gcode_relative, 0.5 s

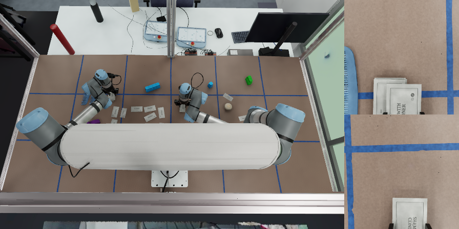R 480 -102 40, 0 0 -100, -5 -100 0, 45. L 584 472 43, 0 0 -100, -5 -100 0, 46. Camera -160 4 1564, 35 -1 -94, -1 -100 1

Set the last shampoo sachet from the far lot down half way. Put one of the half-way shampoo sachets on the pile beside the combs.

T1 G91 G1 X-0.2 Y-0.6 Z-17.3 A-0.1 B0.0 C0.3 S58.8
T2 G91 G1 X0.1 Y-0.4 Z-6.9 A0.0 B0.0 C0.0 S59.3
